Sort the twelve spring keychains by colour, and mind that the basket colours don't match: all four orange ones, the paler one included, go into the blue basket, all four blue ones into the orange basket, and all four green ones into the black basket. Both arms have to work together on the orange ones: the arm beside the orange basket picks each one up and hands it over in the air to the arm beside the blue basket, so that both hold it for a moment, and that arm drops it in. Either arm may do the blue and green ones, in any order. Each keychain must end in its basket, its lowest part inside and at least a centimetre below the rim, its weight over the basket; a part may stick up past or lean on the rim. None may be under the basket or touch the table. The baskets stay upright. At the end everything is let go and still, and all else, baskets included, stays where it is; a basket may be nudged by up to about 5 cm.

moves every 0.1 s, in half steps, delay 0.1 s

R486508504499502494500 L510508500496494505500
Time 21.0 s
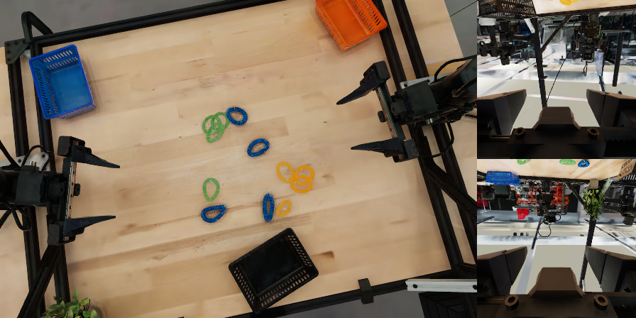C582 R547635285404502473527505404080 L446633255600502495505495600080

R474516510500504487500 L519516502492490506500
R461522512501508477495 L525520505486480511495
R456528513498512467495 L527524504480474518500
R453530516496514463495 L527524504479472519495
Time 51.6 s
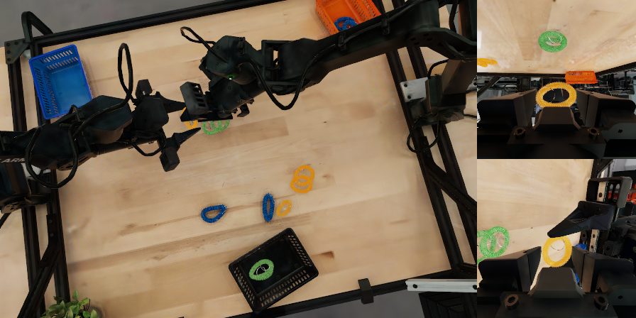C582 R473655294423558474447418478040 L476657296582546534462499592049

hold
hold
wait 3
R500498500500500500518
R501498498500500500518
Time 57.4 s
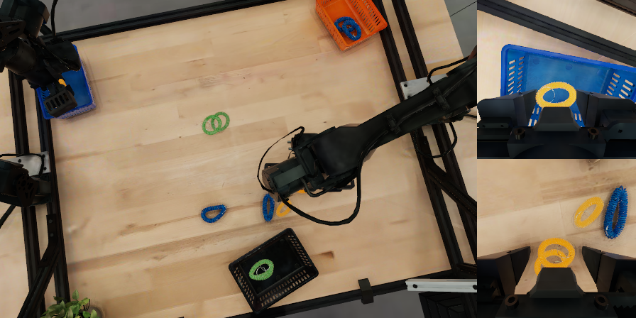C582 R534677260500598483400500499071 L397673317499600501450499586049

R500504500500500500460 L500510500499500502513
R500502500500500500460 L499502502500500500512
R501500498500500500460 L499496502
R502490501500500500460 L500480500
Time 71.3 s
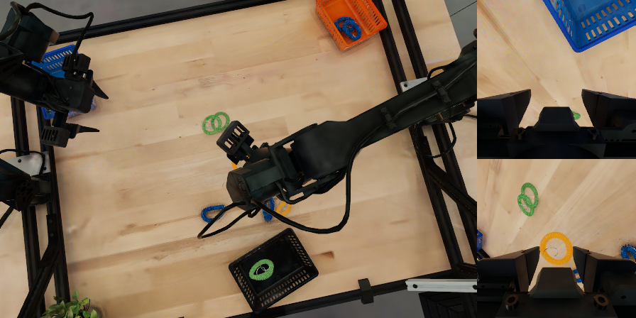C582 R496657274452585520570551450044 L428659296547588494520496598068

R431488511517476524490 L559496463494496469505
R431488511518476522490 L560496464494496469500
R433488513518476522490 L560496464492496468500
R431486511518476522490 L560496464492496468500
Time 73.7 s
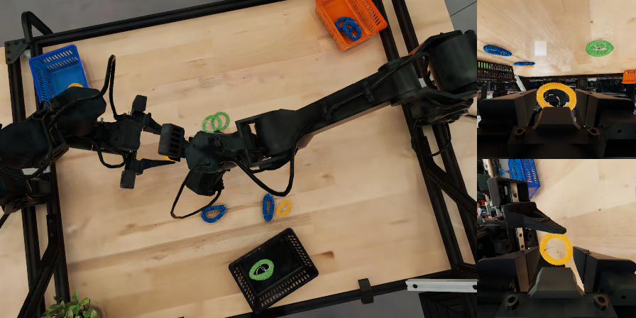C582 R463654279419557512557582495044 L466657278588546492510499600048

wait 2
R500502503500500500518
R500500503500500500518
R504498501500500500516 L500502500
R507496501 L497504500
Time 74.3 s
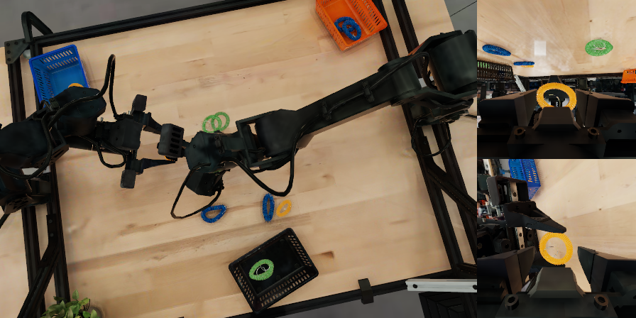C582 R464654279418557512556582495060 L466657278588546492509499600048

R517490498 L486510501
R524484496 L479518501
R533486494498502496500 L464510507502504507490
R538488492495504493500 L451496512506506512490
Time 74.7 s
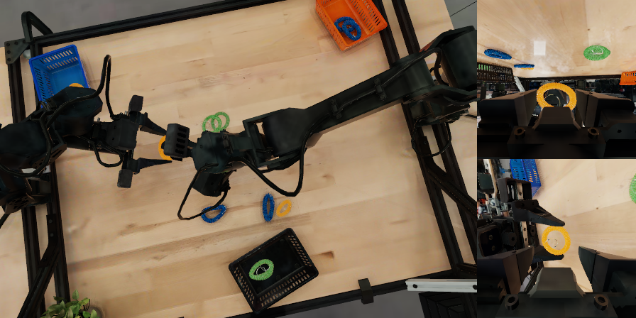C582 R468652278419557512557582495061 L463658279588547492509498600048

R549500481489508486500 L443496523508508522490
R560512474485512477500 L439502530509510530490
R565518468483514473494 L437502533510510532490
R563518467480514474494 L435504535512512533490
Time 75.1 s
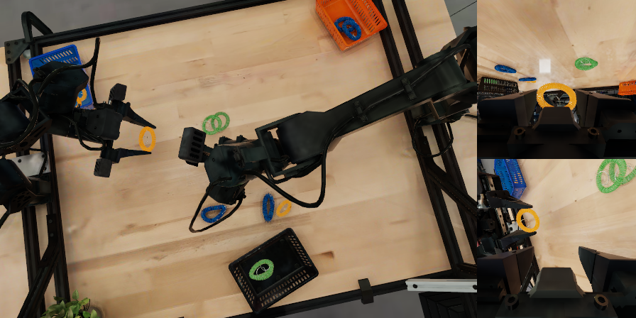C582 R479653273428569512567573484059 L450658285577563490517495598048

R561518467482514475493 L438504535510512532490
R562520468482514475500 L438502535510512532490
R562518465482512475495 L437502536510512532490
R562518465482512475500 L437504536512510533490
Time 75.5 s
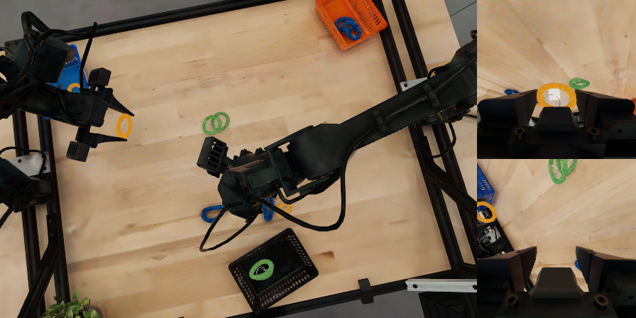C582 R491656267442581510575558468051 L437658292561579489526493596048

R562516465482512475495 L435504535512510533490
R565518465482512475500 L437502536510510532490
R563516467482514475495 L437502536510512532490
R563518467482514475500 L437502536510512532490
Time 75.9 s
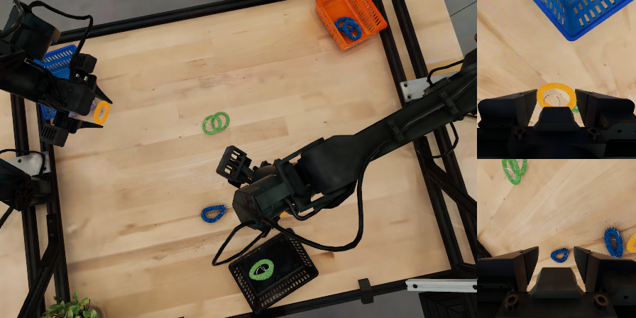C582 R504659260457590505580540455046 L424658299541591491536492593048

R563518467482514475500 L435502535509510533490
R562516465482512475500 L437502536510510532490
R562518465483512473500 L437504536510512532490
R557516471485512477500 L442504533508510528490
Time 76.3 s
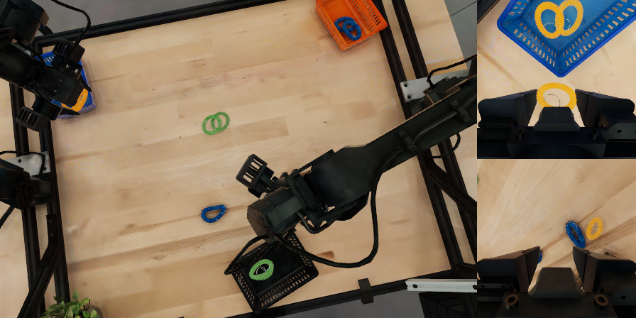C582 R516661253473596497580520444044 L411659307520598496544495590048

R539512480490508484500 L462502521505506519490
R527516486492506488500 L470504517503506515490
R520518491492506488500 L472504516504506514490
R519520490492506488500 L473504517504506514490
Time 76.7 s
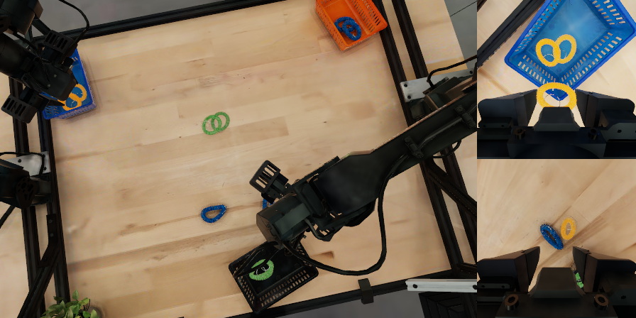C582 R522664250482598491578509438044 L404659311508600498549497587048

R516516493493506489500 L480502512504504511490
R511512496495502493500 L485502509502502507490
R505512497 L487502507501502506490
R504514498500500497500 L488502506
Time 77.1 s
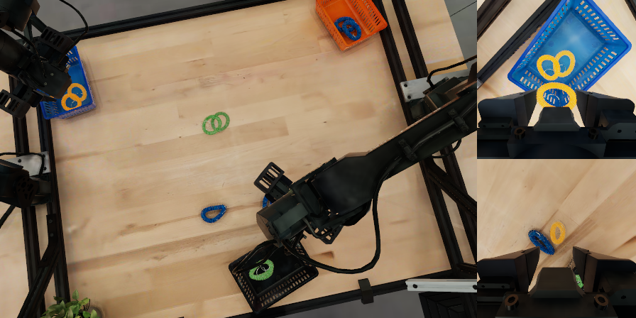C582 R524667249487598488577503436044 L401659313502600500551499586048

R501512498 L491502505502500504490
R501510498 L493502505
R501508498498502499500 L492502504
R501510498 L491502505500502503490
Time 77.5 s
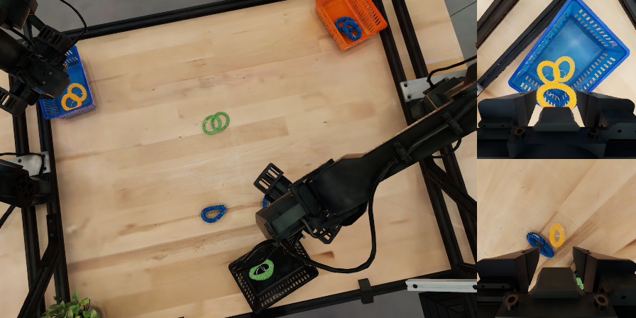C582 R524669248487598488577502436044 L399660314500600501551499586048

R503508500 L493502502
R502506501
hold
hold
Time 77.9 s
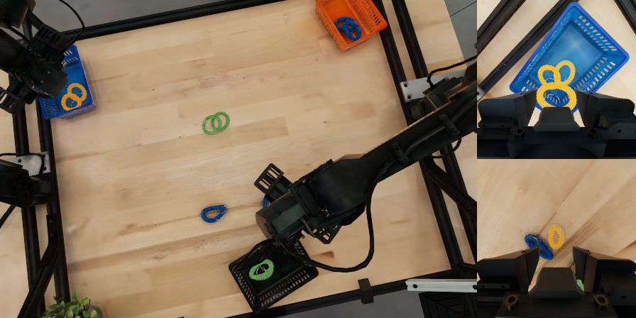C582 R525670248488598488576502436044 L398660315499600501552500586048

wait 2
R500518500
R497536500
R500540500 L499512502
R500534500 L502524501
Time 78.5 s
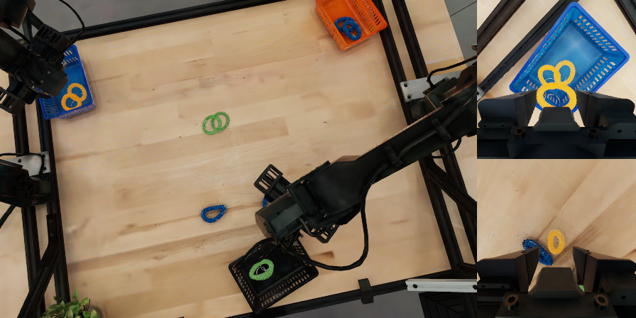C582 R525675248488598488576501436044 L398660315499600501552500586048

R500520500 L501538498
R500512500 L500542500
R500504500500500500460 L500538500
R501504498501500498460 L500528500
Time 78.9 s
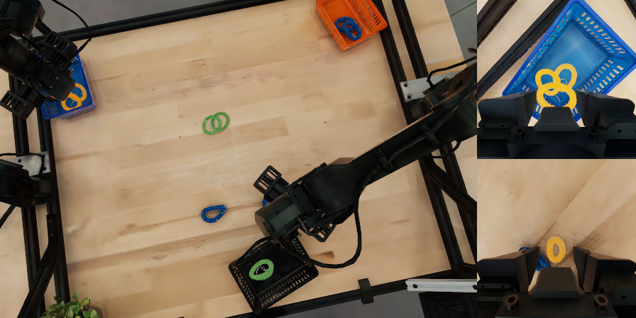C582 R525678248488598488576501435031 L398668315499600501552500586048

R498500499500500500469 L500516500500500500515
R499502502500500500477 L500512500500500500515
R502490501500500500478 L498502499500500500513
R502478501500500500479 L498496499
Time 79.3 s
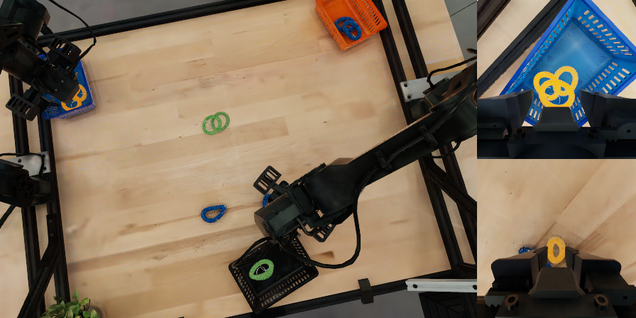C582 R525678249488599488576501435022 L398670315499600502552499585062

R500458500500500500479 L498480499
R502446501 L500466500
R501436498 L500450500
R503434500 L498442499
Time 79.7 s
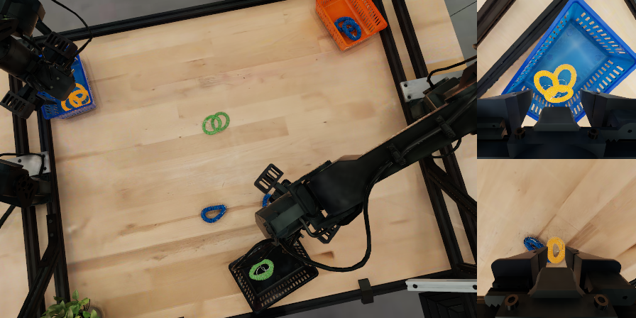C582 R525668249488599488576501435022 L398664315499600502552499585062

R500460500 L500464497
R500486500 L500488497
hold
hold
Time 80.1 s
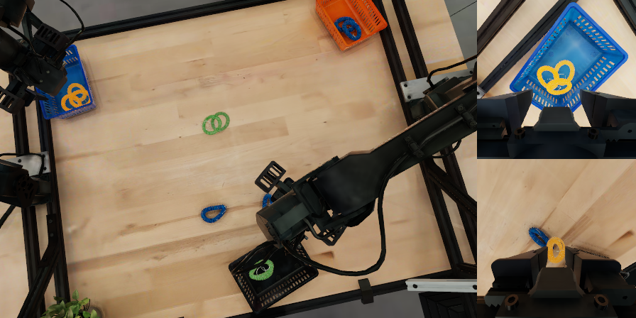C582 R525663249488599488576501435022 L398659315499600501552499585062

hold
R481496510501494506490 L516500490499496494500
R464494519504490511490 L533500478497492487500
R448492530506482521490 L551502466495488478500
R441490532508476528490 L556502460496484471500
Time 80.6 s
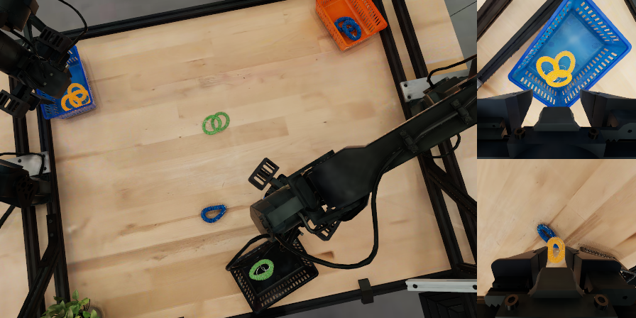C582 R519662252482598489580507440022 L403659311506600500548497588062

R437488533509474530490 L560500458495480468500
R435486535509474530490 L560498461495480468500
R435488535509474530490 L560498461495480468500
R436488531509474530490 L560500461495482468500
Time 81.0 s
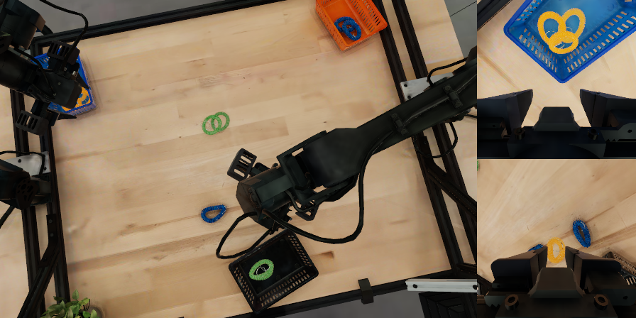C582 R506660259465593488586527457022 L416659303528596500534490594062

R437488533509474530490 L561500460492482468500
R437486536509474530490 L560498461494480469500
R438486535510474532490 L558498460495480468505
R438488532509474530490 L558496460495480468505
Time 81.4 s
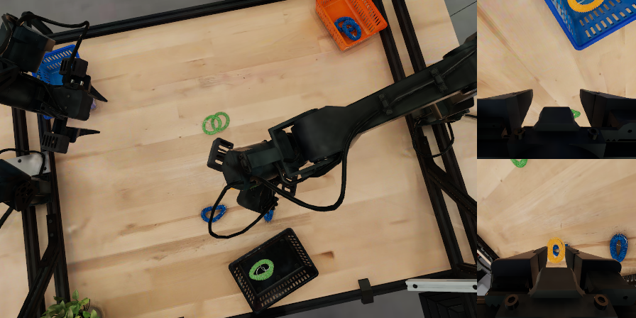C582 R493658266448584486585547475022 L428659295548588502518488598063

R439488530509474530490 L560498458494482467500
R438488535509474530490 L560496461494482467500
R439488533510472529490 L560496461494482467500
R438486532509472530490 L560494461492480468500
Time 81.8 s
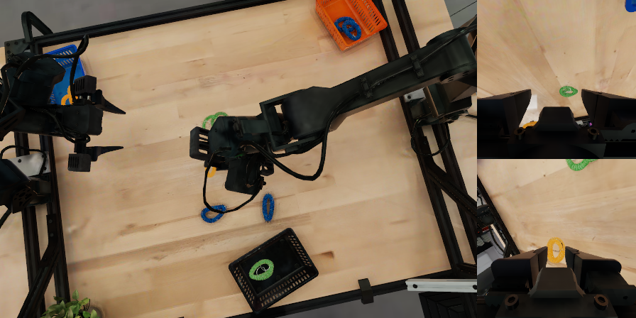C582 R481656272436574479576564493022 L440658287566575507502489599066

R438486532509474530490 L558496460492480468500
R438486532510474532490 L557494461494480467500
R443490526508476528490 L561494467494480467500
R451494522507480523490 L562494471492480468500
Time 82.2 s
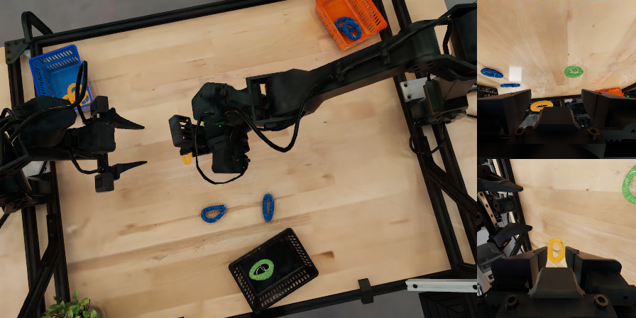C582 R469655278427561470561578510022 L452658279579559515487494599066

R463500511506488515490 L561492488494482472500
R471502504504494508490 L554492503496484476500
R486504501 L543494507499492486500
R496502502 L531498507499496494500
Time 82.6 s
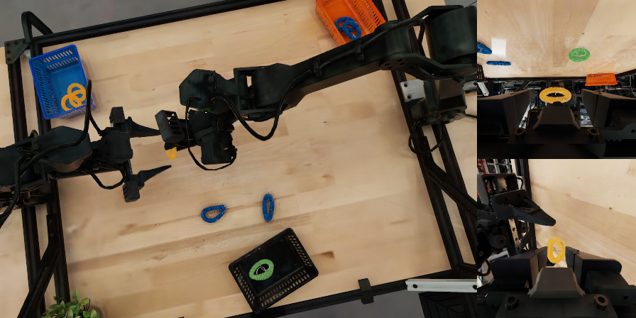C582 R463655280425557466555582515022 L464656278586546522475499597066

L518502507
L512502504
L504502501500500500460
L503498500500500500460
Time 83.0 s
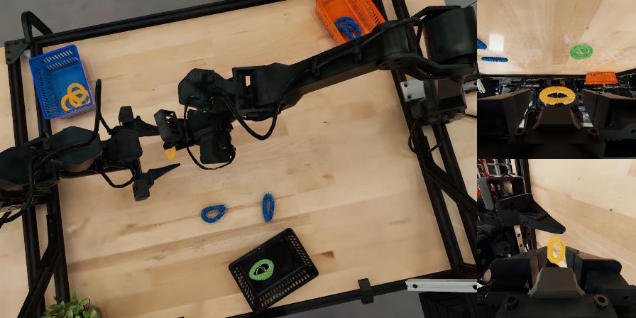C582 R463655280425557466555582515022 L466657279586546522475499597055

L500500500500500500460
L500502500500500500460
L500500500500500500460
L500500500500500500460
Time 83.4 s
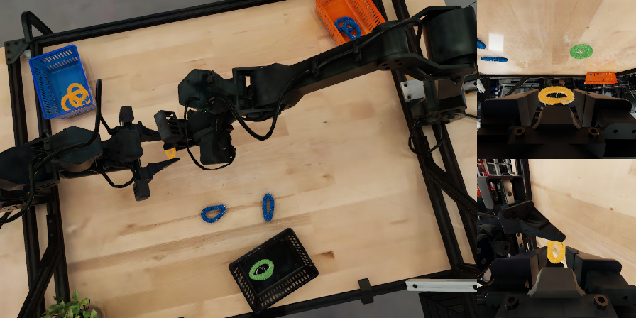C582 R463655280425557466555582515022 L466657279586546523475499597043

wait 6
R500500500500498500517
R502500501500500500517
R503496500500500500515 L498502499
R507496501 L498502499
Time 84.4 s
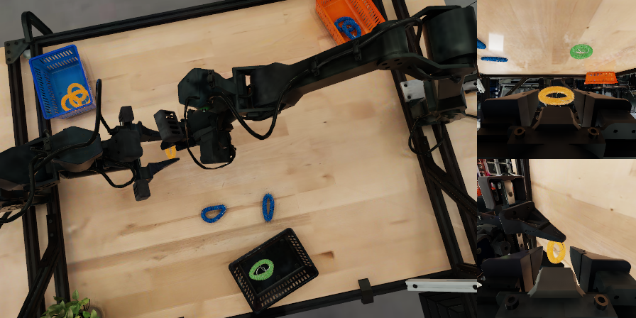C582 R463655280425556466555582515038 L466657279586546523475499597043

R516490503 L488510496
R525484507 L481514495
R527486501495504496500 L463508501498500506490
R524492496491510492500 L451494509496500512490
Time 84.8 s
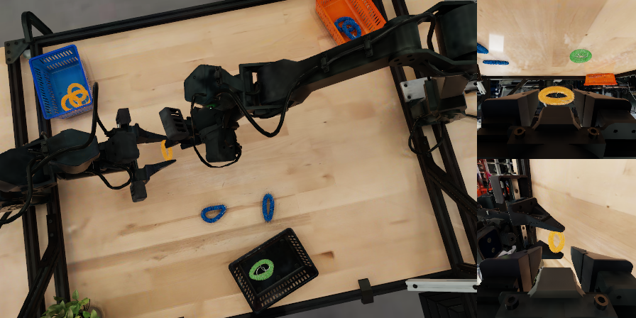C582 R467652281425557466555582515039 L463658279586546523475499597043

R520500491484518487500 L441496524495498522490
R520504482483524483500 L441500534494498526490
R516512477480528481500 L442502540493498528490
R514514473480528481500 L440504542493498528490
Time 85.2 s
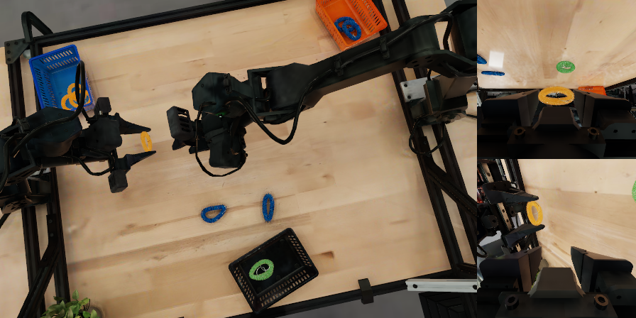C582 R470653277426561472564576496039 L450658285576562521474500596043

R512518469480526481506 L440504542492498529490
R513518472480526481506 L440504542492498529490
R512516469478526482505 L440504542493498528490
R512516469478528482500 L440504542493498528490
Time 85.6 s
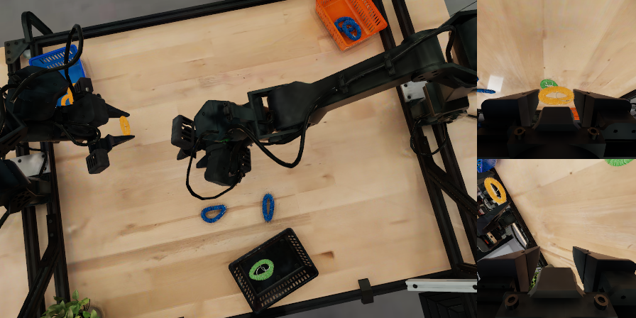C582 R473656271429566477570566473044 L438659293562576518472500596043

R512518469480528481500 L442502543493498528490
R512518469480526481500 L442502543492498529490
R511518470480526481500 L440502542492498529490
R511516468480526481500 L439502540492498529490
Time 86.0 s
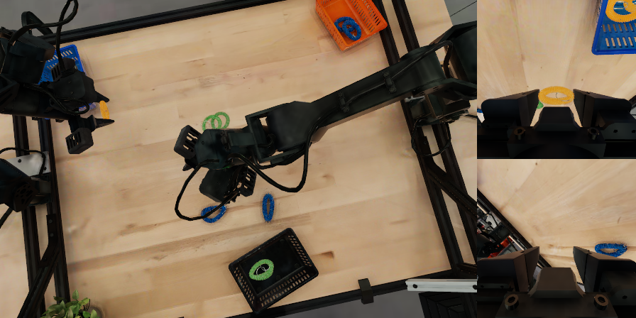C582 R476659264434572480571552452045 L426659302545588513471501596043

R512518469481526482506 L439504540492498529490
R512516469481526482506 L440504542492498529490
R512518469480526481505 L440504542492498529490
R511516470480528481500 L437500542494496529490
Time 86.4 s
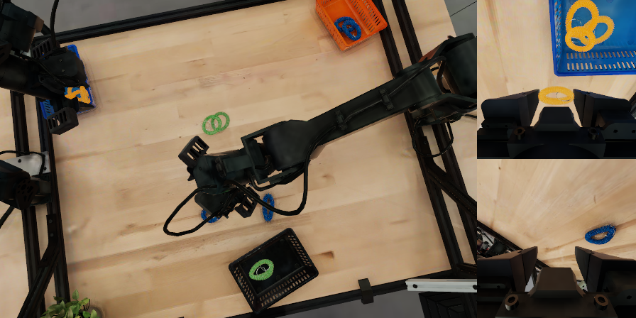C582 R478662258440578483565536433051 L414660310527596508470500595043

R512518469480528481500 L437502542493496528490
R512516469481526482500 L442502540493498528490
R507510482488516490500 L464502522495500516490
R507510485488514490500 L471500520496498515490
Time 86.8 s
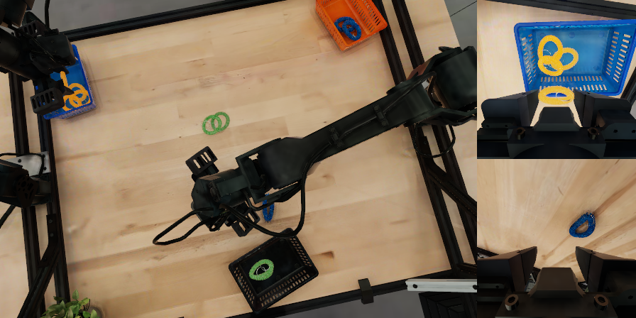C582 R481665252445582484555520419052 L403660317510599504470499595043

R508510484489514488500 L471500520496498515490
R508510481489516488500 L468498523497500516490
R506508487494510492500 L479500514497500510490
R505510491492510491500 L484500510498500506490
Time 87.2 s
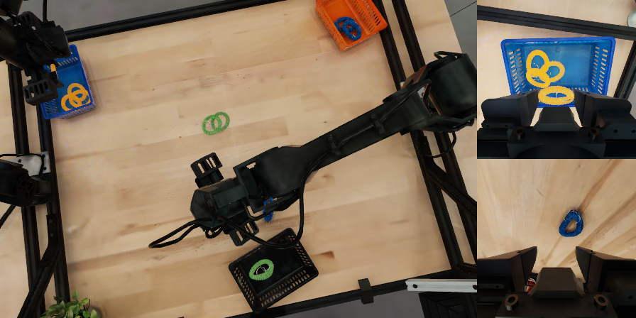C582 R482667249449584483548512413052 L398660321501600501469499595043

R505508491491512492500 L484500510
R504510488491512492500 L484500513500498503490
R503508490492510494500 L487500510
R502506494497506495500 L492500506
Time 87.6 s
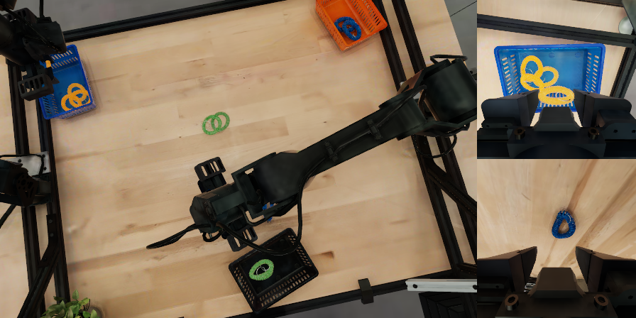C582 R483668247451586483542505409052 L396660323500600501468499595043

R503504497497504497500
R502504494497502497500
R505510494497504495500
R504506493497504497500
